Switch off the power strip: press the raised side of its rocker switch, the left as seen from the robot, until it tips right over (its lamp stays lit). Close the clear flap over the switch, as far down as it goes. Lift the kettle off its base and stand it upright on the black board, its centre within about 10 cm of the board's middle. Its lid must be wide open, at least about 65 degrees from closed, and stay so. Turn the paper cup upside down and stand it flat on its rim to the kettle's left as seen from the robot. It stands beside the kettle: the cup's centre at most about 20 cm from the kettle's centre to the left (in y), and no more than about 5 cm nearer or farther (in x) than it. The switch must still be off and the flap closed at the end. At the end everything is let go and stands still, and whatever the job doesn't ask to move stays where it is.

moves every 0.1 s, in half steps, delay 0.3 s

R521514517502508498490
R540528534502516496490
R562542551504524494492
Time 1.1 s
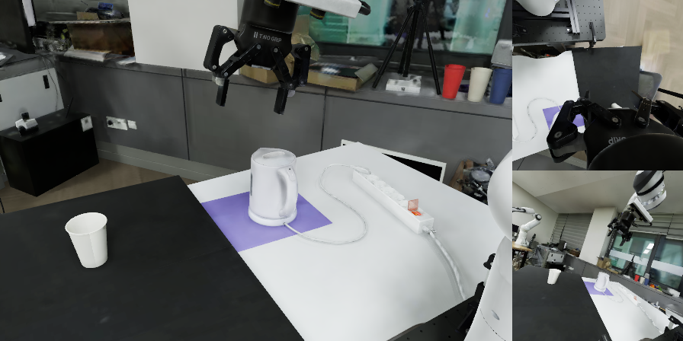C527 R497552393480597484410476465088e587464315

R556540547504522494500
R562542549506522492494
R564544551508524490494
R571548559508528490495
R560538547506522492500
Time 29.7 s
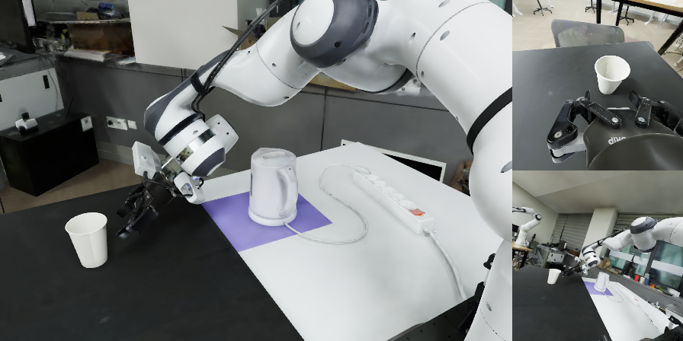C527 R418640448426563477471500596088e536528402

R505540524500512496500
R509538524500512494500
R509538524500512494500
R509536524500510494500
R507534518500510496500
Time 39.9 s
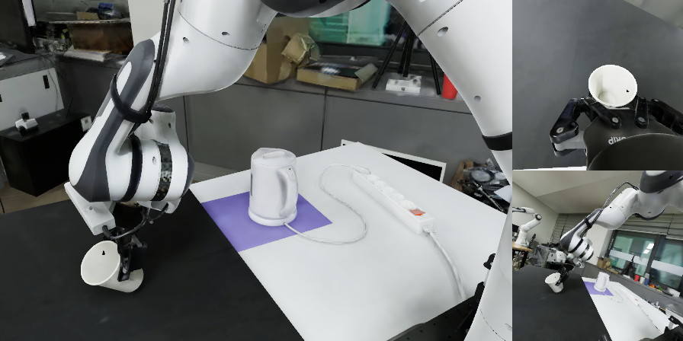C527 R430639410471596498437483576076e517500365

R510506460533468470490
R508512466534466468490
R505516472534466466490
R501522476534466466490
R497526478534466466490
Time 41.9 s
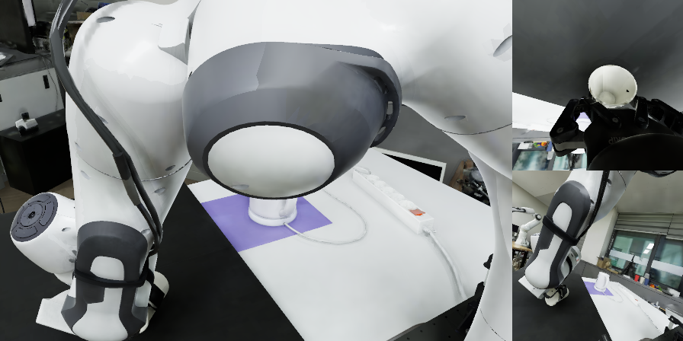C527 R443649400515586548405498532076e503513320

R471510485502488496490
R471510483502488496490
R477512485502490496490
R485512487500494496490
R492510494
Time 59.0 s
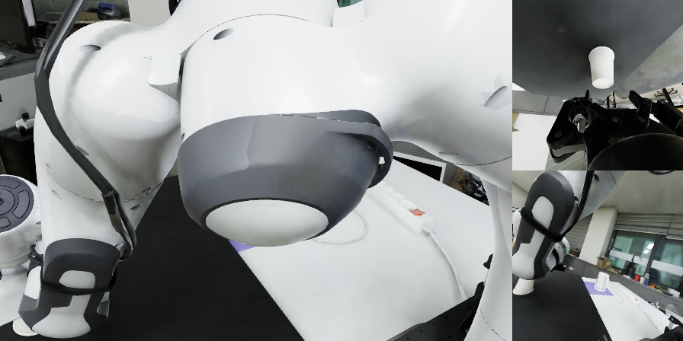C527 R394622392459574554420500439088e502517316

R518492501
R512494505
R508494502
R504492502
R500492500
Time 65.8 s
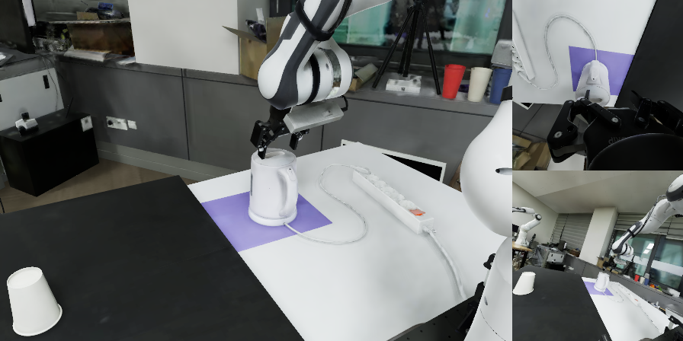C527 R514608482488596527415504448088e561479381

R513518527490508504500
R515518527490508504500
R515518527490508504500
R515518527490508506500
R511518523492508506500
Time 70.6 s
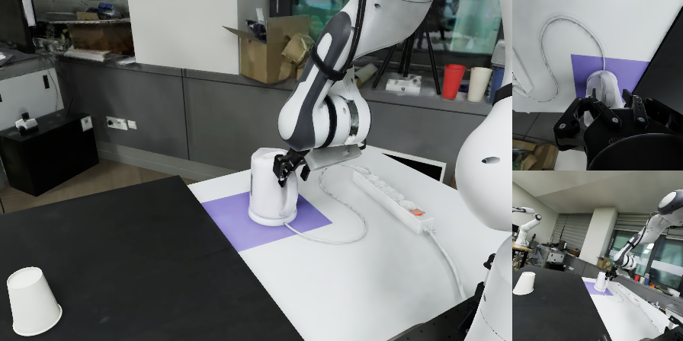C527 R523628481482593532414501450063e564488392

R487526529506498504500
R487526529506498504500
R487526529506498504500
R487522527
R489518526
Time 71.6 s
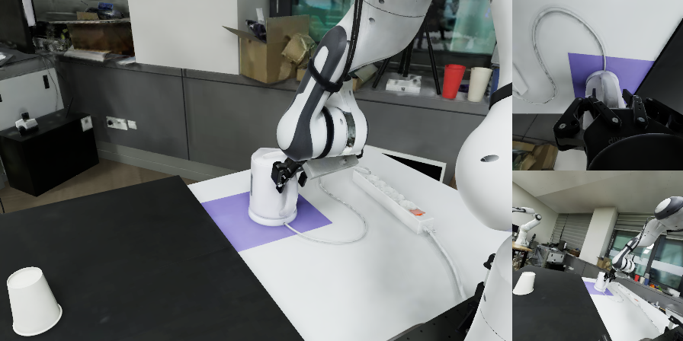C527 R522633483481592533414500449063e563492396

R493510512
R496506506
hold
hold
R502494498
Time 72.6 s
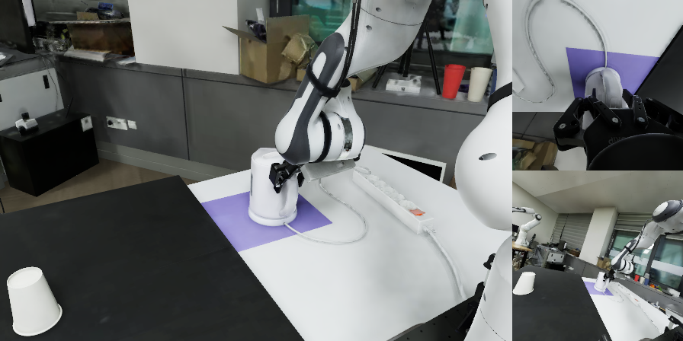C527 R520634486479591535414500449063e564495398

R502496496
R502496496
R502496496
R502496496
R502498496
R502498494
R502500494
R502500494
R502500496
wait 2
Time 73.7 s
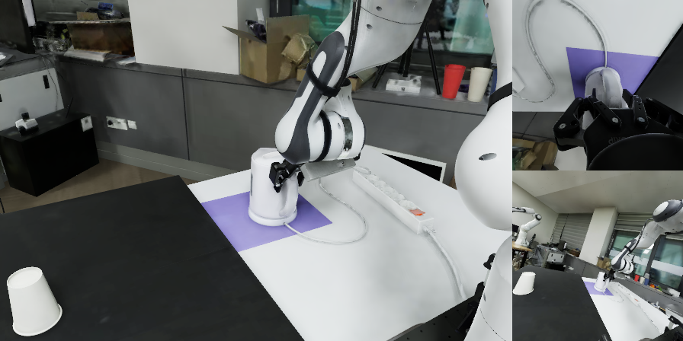C527 R520634486479591535414500449063e564495397

hold
hold
R500502500498502500460
R500502500498502500460
R500502500498500500460
R500500502500500500460
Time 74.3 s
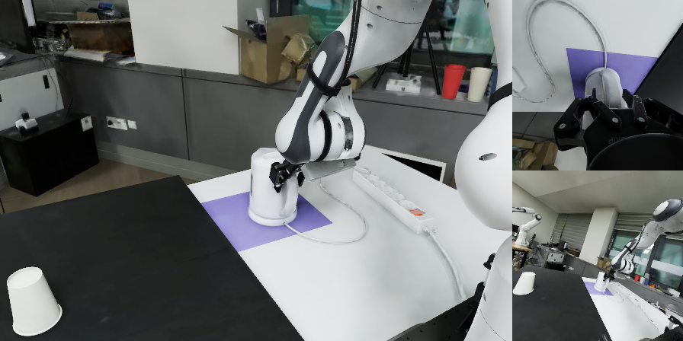C527 R521634486479591535414500449061e564494397

R498500502500500500460
R498500502500500500466
R498500502500500500466
R498500502500500500466
hold
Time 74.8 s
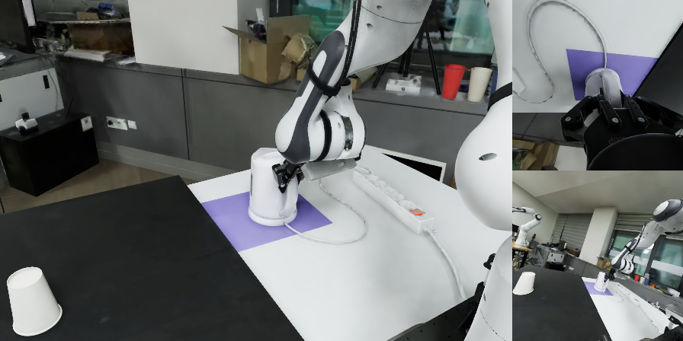C527 R521634485479591535414500449034e564494397

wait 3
R498478502
R498454502
R492430496500496500490
R486408491502490500490
R469402477504476502490
R456406462506464502490
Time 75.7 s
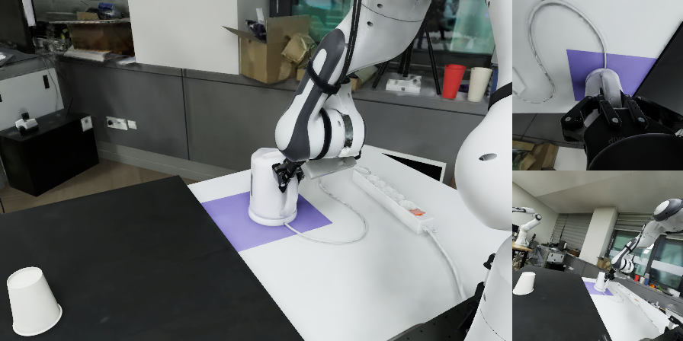C527 R520632485480592533414499449034e565492396

R468428464506468500490
R460450460506464500490
R450468458508458500490
R455476470508464500490
R445478469508462500490
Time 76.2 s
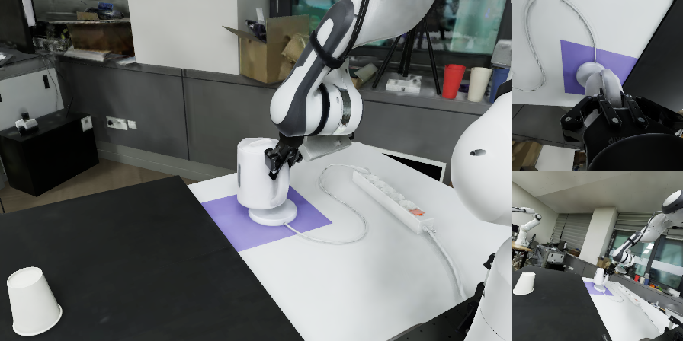C527 R513621479474592528424497436034e569486391

R437480471508458502490
R447480482508466502490
R439484479508462504490
R433488477508458504490
R443488485508466504490
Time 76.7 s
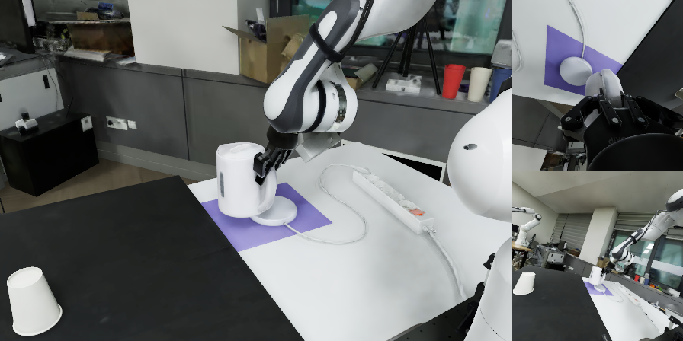C527 R502620470468593520442497419034e572485390

R433488485508462506490
R425488485508458506490
R436486495508466506490
R428486495508464506490
R422488490508460506490
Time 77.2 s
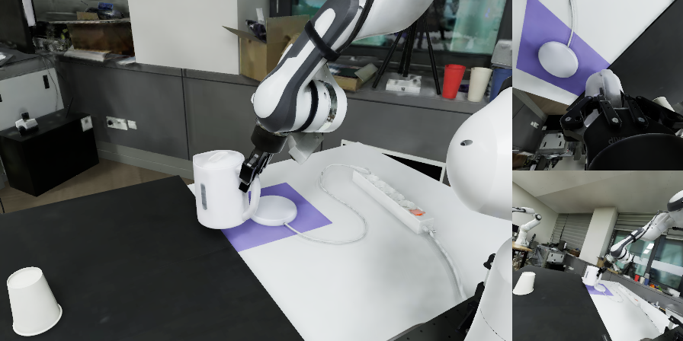C527 R492620461465593511464497407034e573486392

R432488499508466508490
R424488494508464508490
R418488490506460508490
R432488499506466508490
R422488494506464508490
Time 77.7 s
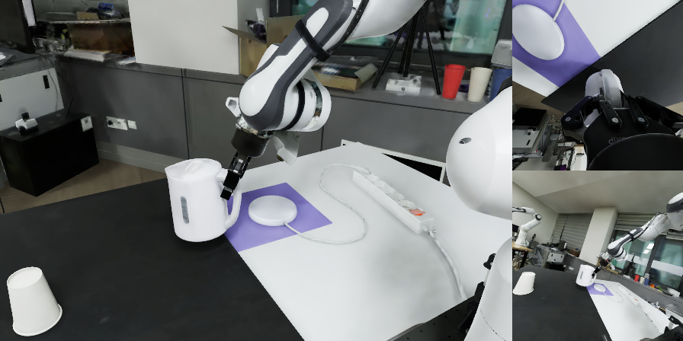C527 R481621454463593502487497401034e573489394

R416490490506460508490
R426490497506468508490
R416490492506464508490
R408492488506460508490
R422492494506468508490
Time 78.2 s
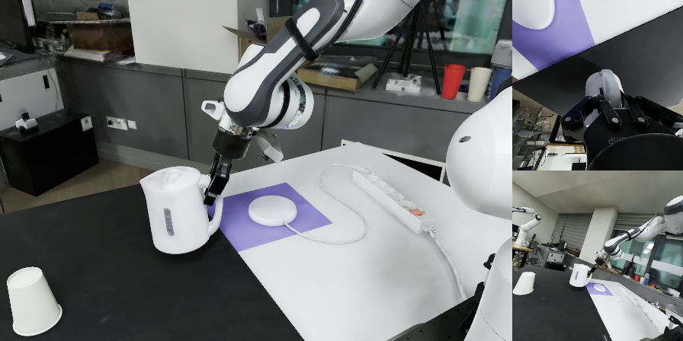C527 R471621447463593492512496401034e571493397

R414492490506466508490
R408494488506460508490
R422494494504468508490
R414500492504464510490
R410506488504458510490
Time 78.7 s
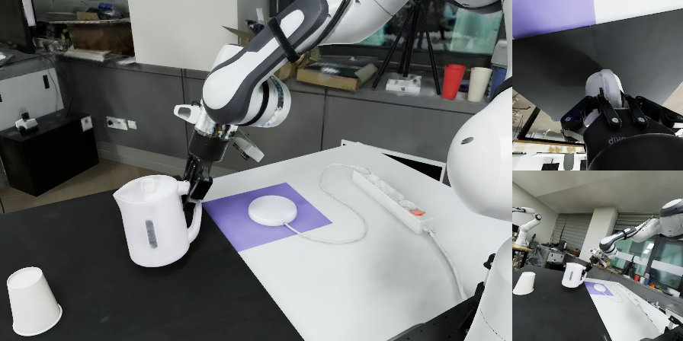C527 R460621440466592483536496407034e567498400

R414528490504452508490
R420544492502452508490
R436542505502464508490
R447548514502472508490
R459548520502478508490
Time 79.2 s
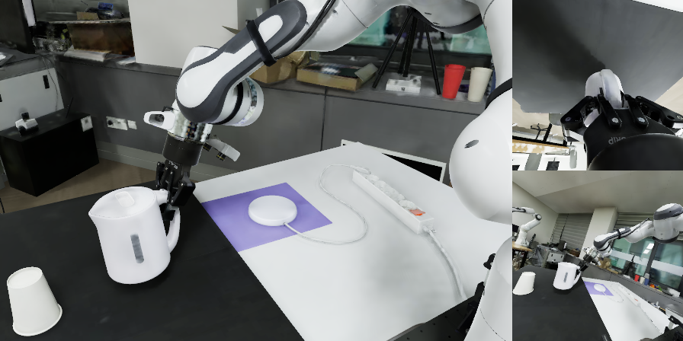C527 R449623432471592474561496421034e561505403

R465546520504480506490
R469536521504484506490
R471532519504490506490
R475526519504494506490
R479526519504498504490
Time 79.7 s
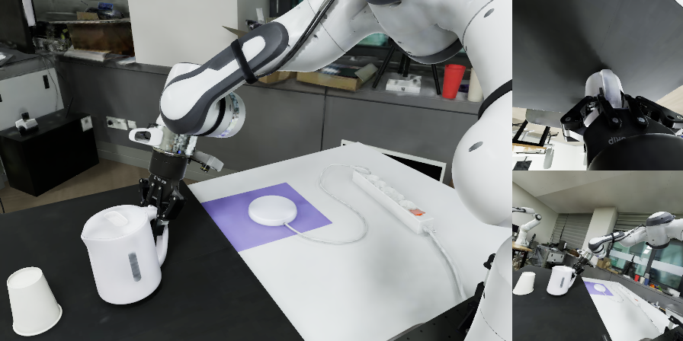C527 R445631431475591468574497433034e556514406

R481526519
R483522519
R483520517
R483520517
R483516517506500504490
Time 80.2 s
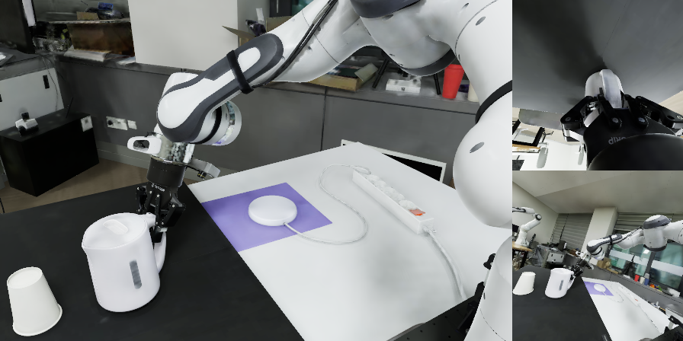C527 R443635431475591467576497435034e554518407

R483514517506500504490
R485514515
R485514515
R485514515
R485514515
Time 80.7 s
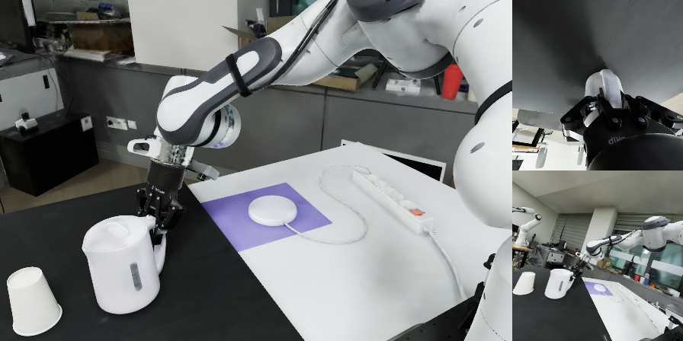C527 R443636431475591467576497435034e554519408

R485514513
R487512511
R492510508
R496508504
R498506502
R498506502
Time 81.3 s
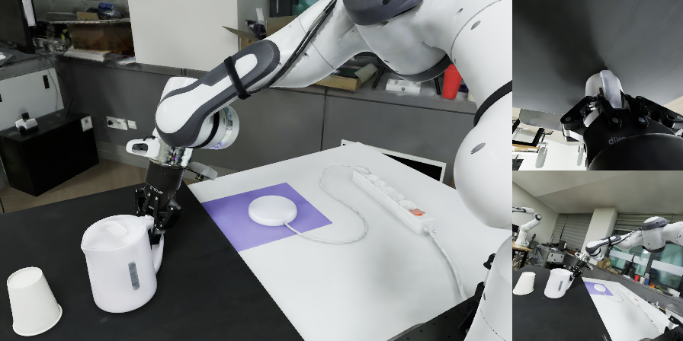C527 R442637433474591468576499435034e553520408

R498506502
R500506500
R502506500
R502506498
R502506498
R502506498498502498532
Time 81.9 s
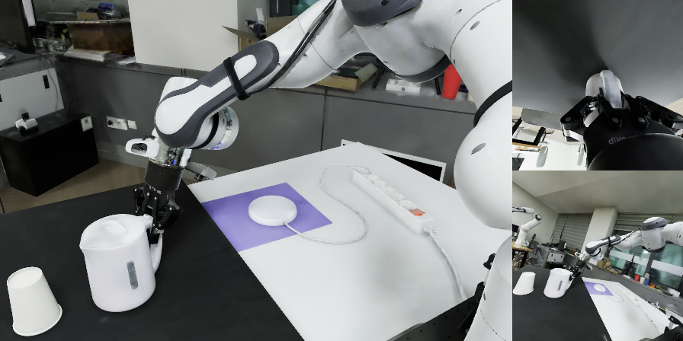C527 R441637433473591469576500435034e553521408

R502506498498502498532
R502506498498502498532
R504504496498500498525
R504498496498500498516
R506494498500500498507
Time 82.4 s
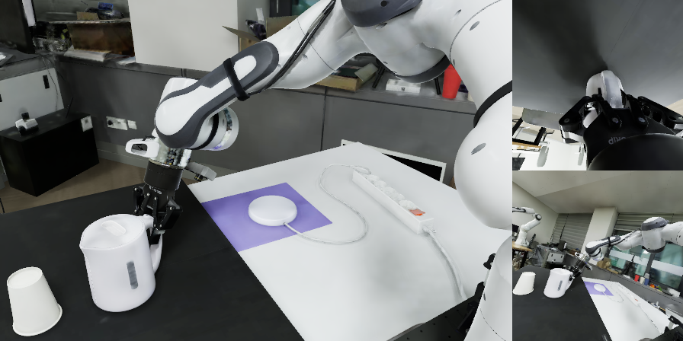C527 R441638434473591469576500435049e552521408

R506494498
R506494498
R506494498
R506494498
R506494498
R506494496
R506494496
R510470502502500496514
R514446509506500492514
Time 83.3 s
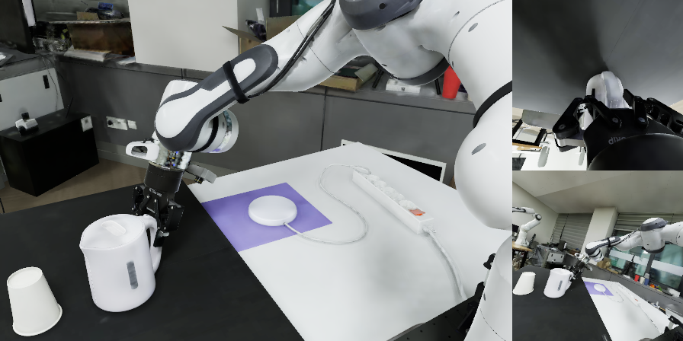C527 R441638434473591469576500434066e552521407

R514416505513500485520
R512396499521502479511
R493406472519512477508
R474424449513522477500
R480456451509520482500
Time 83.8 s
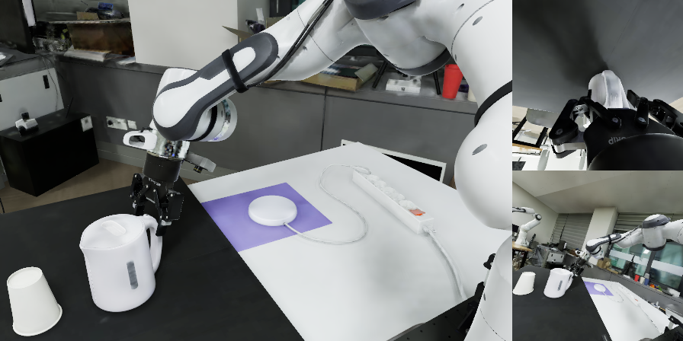C527 R441629436476594474575500434086e551515405

R474480447503524484500
R469494444499530488500
R466498446496532490500
R459496442496534492500
R455492442496534494500
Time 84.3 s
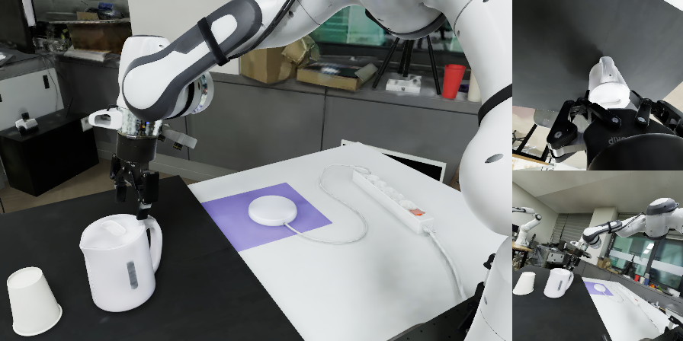C527 R434618427484597483565497424088e545504397

R454490448496532496500
R460490458496526500500
R465492468496528500500
R469494477496528500500
R473498483496528500500
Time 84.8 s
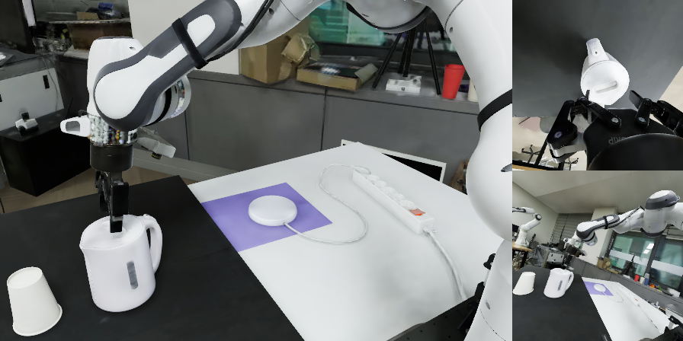C527 R427617416487598485549493413088e538502392

R473498485496524502500
R473498487496520502500
R478500491494530500500
R480502493494540498500
R484504497494548496500
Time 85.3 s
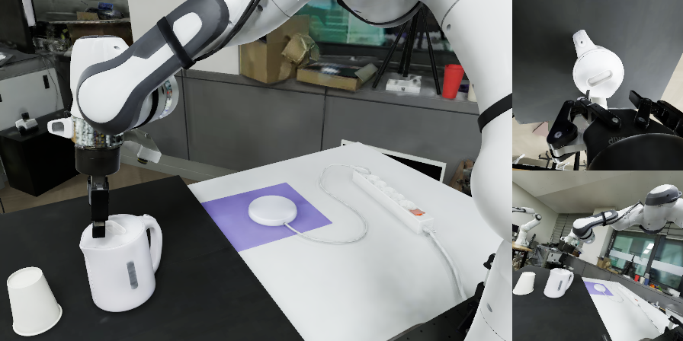C527 R424616412487598486535491407088e535501389

R486504497494552496500
R486504497494554496500
R486504497494554496500
R488504497492554496500
R488504497492554496500
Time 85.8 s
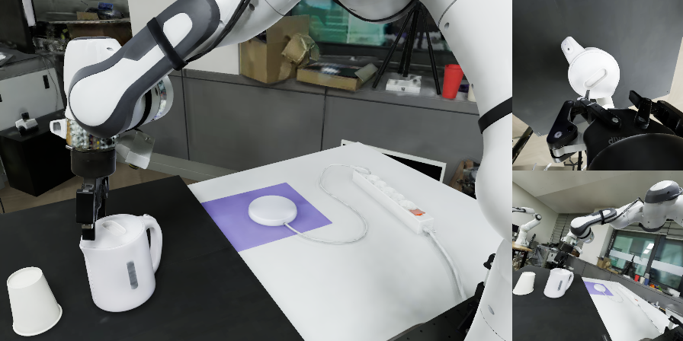C527 R423617412489599488507489401088e533500386

R486506497492554496500
R486506497494554496500
R486506495494554494500
R486508493494554494500
R488508493492554494500
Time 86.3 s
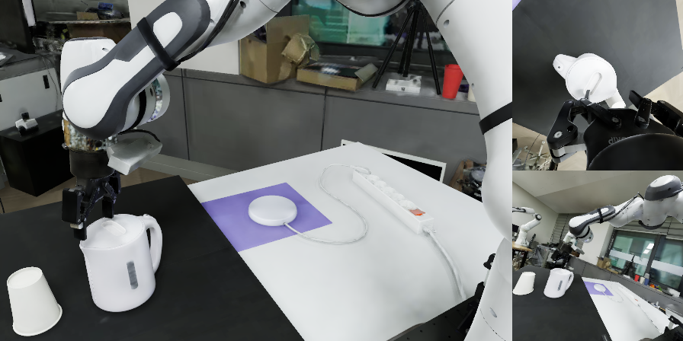C527 R423617412490599489473487405088e530499383

R488508493492554494500
R490508494492544496500
R492506492492534496500
R492506492494520498500
R492506490494512500500
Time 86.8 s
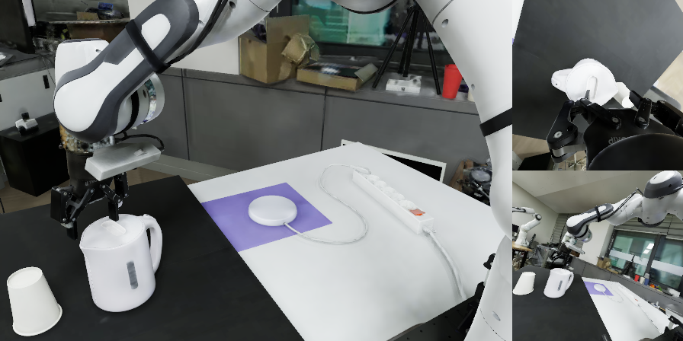C527 R423618412491599491442488419088e527499380

R494506490494506500500
R494506490
R494506490
R495506488
R494506490
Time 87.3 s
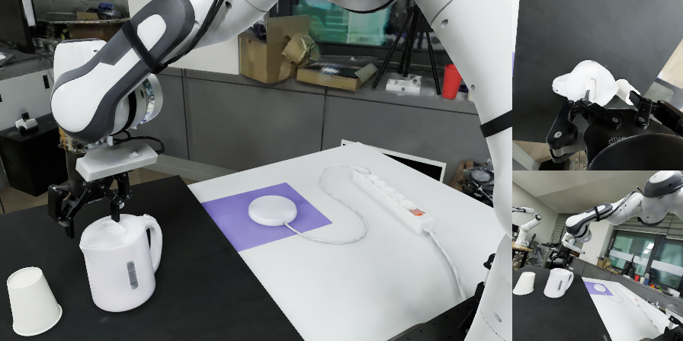C527 R422618413492599491435488425088e527499379

R496504494
R498504498
hold
hold
hold
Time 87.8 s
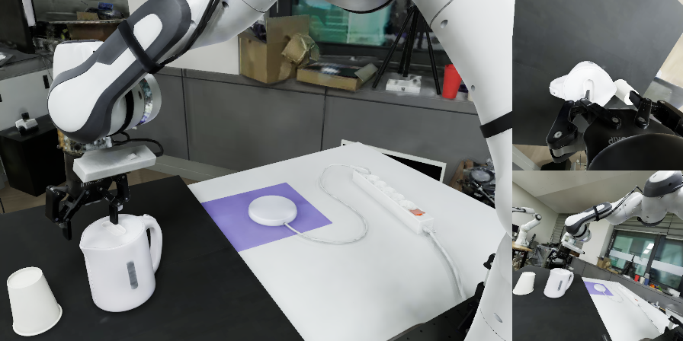C527 R422618411491599489434486426088e526499379

R498504500
R498504500
R498504500
R498502498
hold
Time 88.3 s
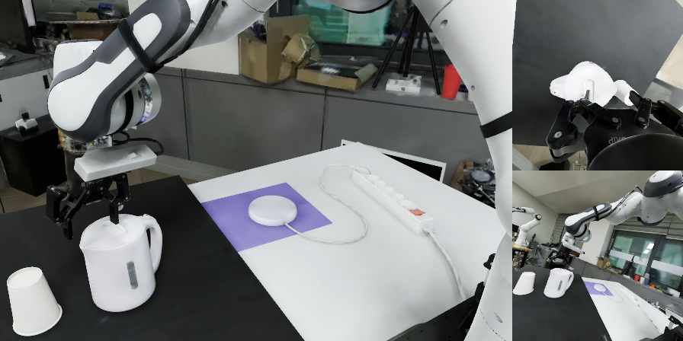C527 R422618411492599489435486425088e526499379

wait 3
R496508498
R496516496
R494524496
R492528498
R490528500
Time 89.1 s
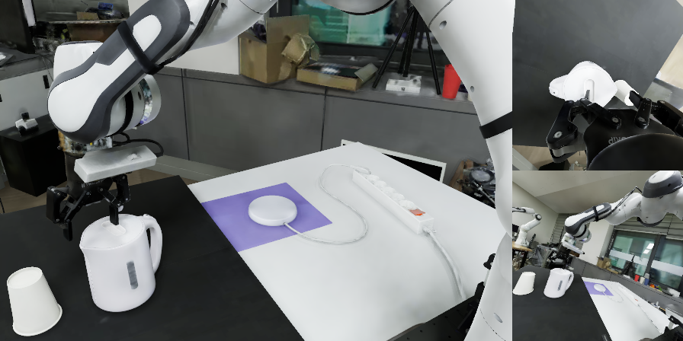C527 R422619411492599489435486425088e525500379

R490526502
R490518504
R490512506
R490508504506500502500
R490506502
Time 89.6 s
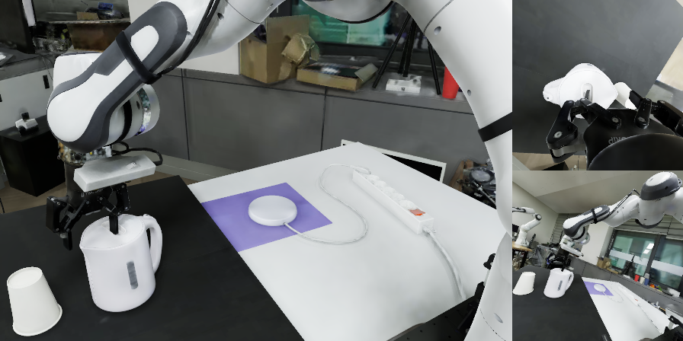C527 R422623410493599487435485425088e524502380

R488506499
R488504499
R486504499
R484502495
R482500495
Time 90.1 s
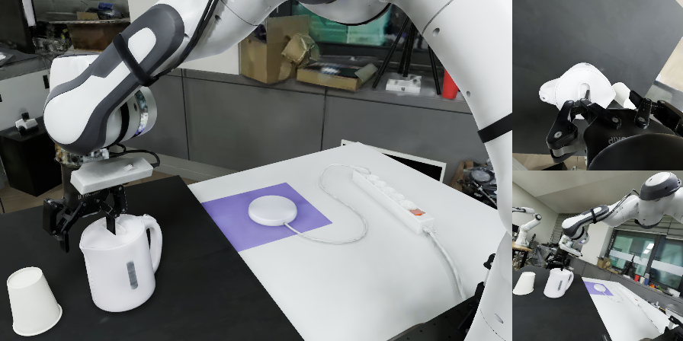C527 R420623409493599487436485425088e524502379

R484498495
R486496495
R488494497
R490492498
R490490500
